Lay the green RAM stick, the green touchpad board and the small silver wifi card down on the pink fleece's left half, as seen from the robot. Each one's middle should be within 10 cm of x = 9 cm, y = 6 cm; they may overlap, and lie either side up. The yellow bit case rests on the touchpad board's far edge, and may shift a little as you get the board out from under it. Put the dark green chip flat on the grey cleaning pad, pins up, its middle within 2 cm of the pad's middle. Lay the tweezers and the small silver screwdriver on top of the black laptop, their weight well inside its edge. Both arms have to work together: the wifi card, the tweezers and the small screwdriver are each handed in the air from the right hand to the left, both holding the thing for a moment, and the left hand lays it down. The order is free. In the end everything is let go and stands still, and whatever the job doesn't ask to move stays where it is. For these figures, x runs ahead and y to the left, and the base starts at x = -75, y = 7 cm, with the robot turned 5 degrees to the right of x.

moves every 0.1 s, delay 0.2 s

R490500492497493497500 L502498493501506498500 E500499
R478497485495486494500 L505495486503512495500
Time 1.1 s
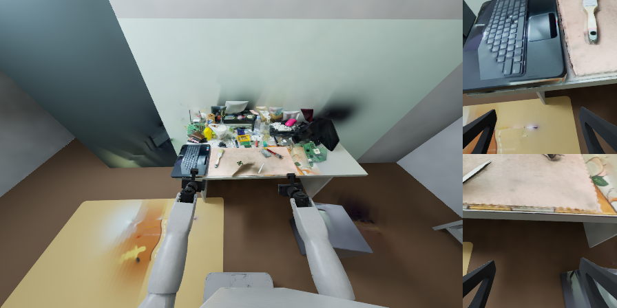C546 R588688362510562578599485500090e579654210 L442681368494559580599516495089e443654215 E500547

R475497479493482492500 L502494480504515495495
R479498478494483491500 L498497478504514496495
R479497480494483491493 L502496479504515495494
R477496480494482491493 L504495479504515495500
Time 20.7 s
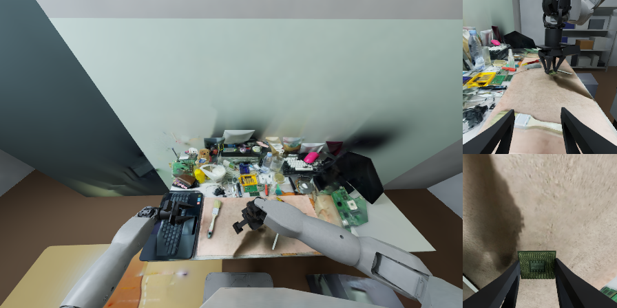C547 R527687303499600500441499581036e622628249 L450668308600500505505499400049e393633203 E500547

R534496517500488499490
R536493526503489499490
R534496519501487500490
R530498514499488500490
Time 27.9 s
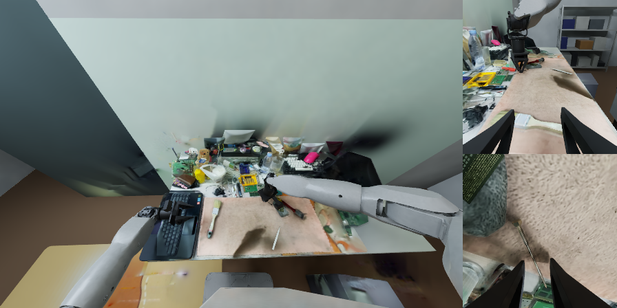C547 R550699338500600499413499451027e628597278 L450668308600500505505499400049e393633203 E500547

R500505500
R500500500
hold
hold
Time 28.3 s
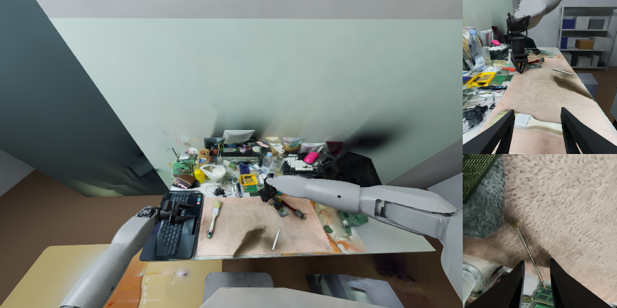C547 R549699338499600499413499451027e628598278 L450668308600500505505499400049e393633203 E500547

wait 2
R500499500
R500499500500500500473
R500499501500500500473 Le494496502
R497500499499500501487 Le494496502
hold
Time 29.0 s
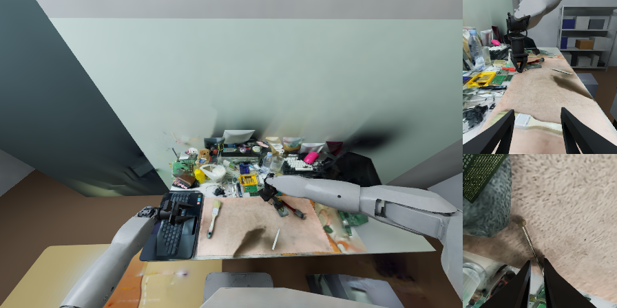C547 R550699338500600500413500451004e628598279 L450668308600500505505499400049e393633203 E500547

R498500499 L498498502
R498500498
R498493499 L507500500500500500496
R499486499 L512498501
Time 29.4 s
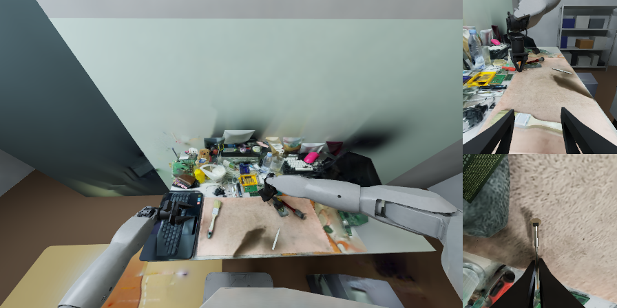C547 R550699338500600499413500452004e628597279 L450668308600500505505499400049e392632203 E500547

R500473499498502501496 L516497501
R499464499496504502496 L515497500
R502469505498504502496 L511498500e495497503
R500480505495507503496 L512499499e495496503
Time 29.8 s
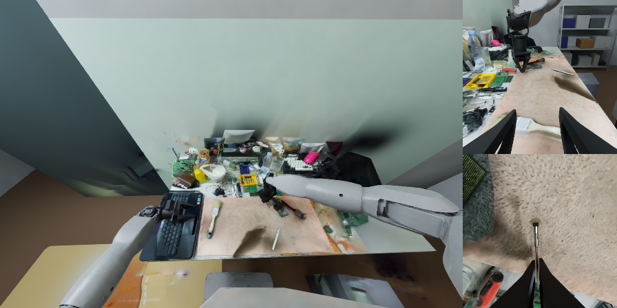C547 R547691334496600493411494455004e629595279 L454667309600500505505500400045e392632203 E500547

R495490497490511505496 L513498500
R492494491487513507496 L513495502
R495496494487513506496 L516496501
R493494495487513506496 L516498500
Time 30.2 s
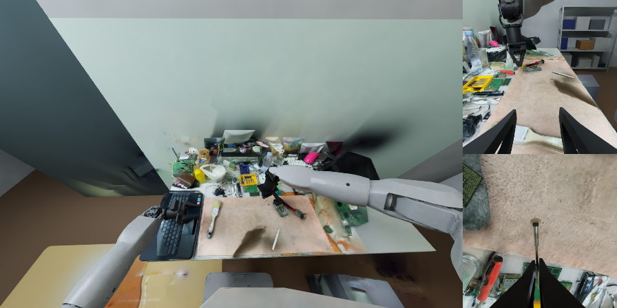C547 R544686333487598482407482467004e631591280 L459666309600500505505500400045e392632203 E500547

R493494497488513506496 L517499499
R492494496488513506496e499507497 L517498500
R493494495488513506496e500509495 L517497501
R492494495487514506496 L517497501
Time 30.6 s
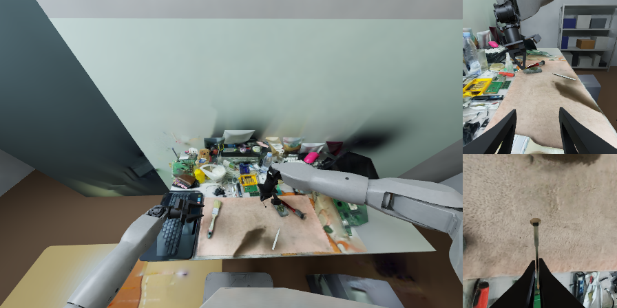C547 R539682330471590467406467492004e630592280 L465665309600500505505500400045e394633204 E500547

R494499489486513506496 L517497500
R494498492487513506496 L517497500
R493495494487513506496e502512490 L517497500
R494495494487513506496e502514488 L517497500
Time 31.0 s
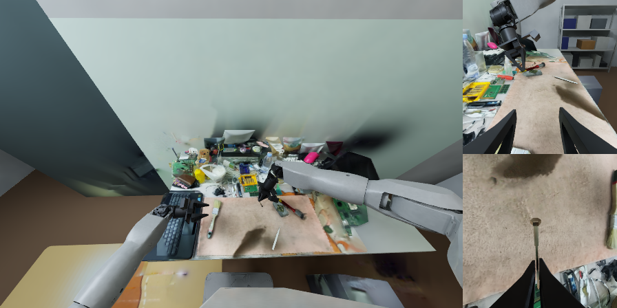C547 R534679327455578457411457516004e630595279 L471664309600500505505500400045e396635204 E500547

R494499491486514506496 L517497500
R496501488486513505496 L517497500
R496498492487513506496 L517497501
R494495494487513506496e505513486 L517497501
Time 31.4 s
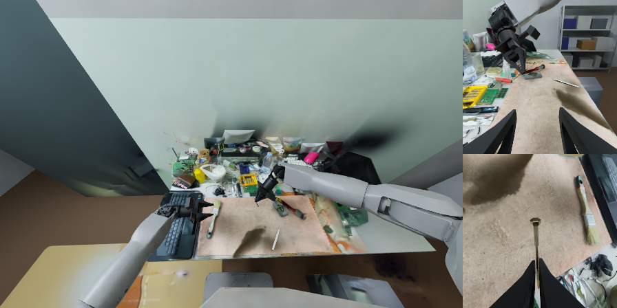C547 R529677323439564453421454541004e630598276 L477663309600500505505500400045e398636204 E500547

R495495494487514506496e505515484 L517497501
R494499490486513506496 L517497500
R496501487485513506496 L517497500
R494498489486513506496 L516497500
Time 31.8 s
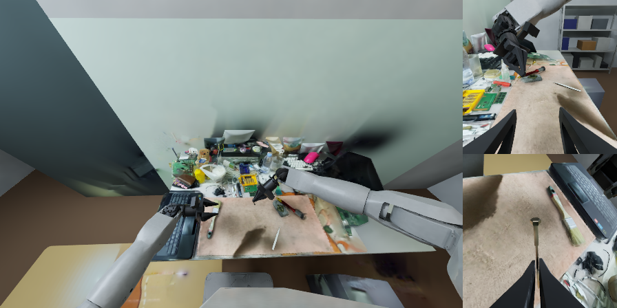C547 R526674322426550455434456560004e632602272 L482662310600500505505500400045e400638205 E500547

R494496491487513506496 L516497500
R494496491487513506496e506513481 L517497500
R492495491486513507496e505514479 L517497500
R492497488485513507496 L517497500
